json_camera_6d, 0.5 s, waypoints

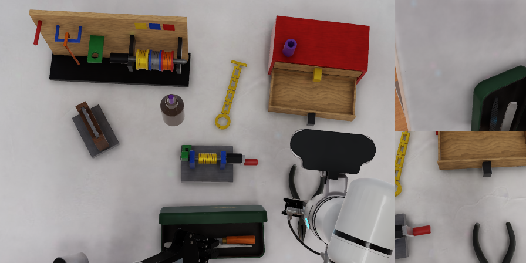R 168 115 870, 3 5 100, 99 13 -3, 28. L 19 175 859, 66 -16 73, -1 -98 -21, 8. Camera 916, 0 -26 -96
{"right": {"position": [0.168, 0.115, 0.870], "rotation": [0.134, -0.990, 0.047, 0.991, 0.133, -0.033], "gripper": 0.028}, "left": {"position": [0.019, 0.175, 0.859], "rotation": [-0.747, -0.134, 0.651, -0.009, -0.977, -0.211], "gripper": 0.008}}

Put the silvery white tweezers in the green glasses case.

{"right": {"position": [0.168, 0.127, 0.865], "rotation": [0.137, -0.985, 0.102, 0.990, 0.134, -0.035], "gripper": 0.028}, "left": {"position": [0.026, 0.176, 0.867], "rotation": [-0.744, -0.110, 0.659, -0.027, -0.981, -0.195], "gripper": 0.000}}
